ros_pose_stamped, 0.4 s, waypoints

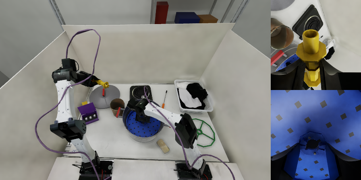R 289 3 106, 34 -15 -93, -20 -98 8, 51. L 444 321 361, 67 -24 -70, 63 -33 71, 24. Camera -75 35 873, 65 4 -76, 3 -100 -2
right_pose: {position: {x: 0.2889, y: 0.0031, z: 0.1059}, orientation: {x: 0.978, y: -0.092, z: 0.179, w: 0.059}}
right_gripper: {position: 0.0510}
left_pose: {position: {x: 0.4437, y: 0.3208, z: 0.3605}, orientation: {x: 0.781, y: 0.493, z: 0.235, w: 0.305}}
left_gripper: {position: 0.0238}

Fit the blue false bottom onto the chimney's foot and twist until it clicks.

right_pose: {position: {x: 0.3007, y: 0.0041, z: 0.1805}, orientation: {x: 0.957, y: -0.094, z: 0.270, w: 0.042}}
right_gripper: {position: 0.0096}
left_pose: {position: {x: 0.4434, y: 0.3202, z: 0.3609}, orientation: {x: 0.780, y: 0.492, z: 0.235, w: 0.306}}
left_gripper: {position: 0.0000}
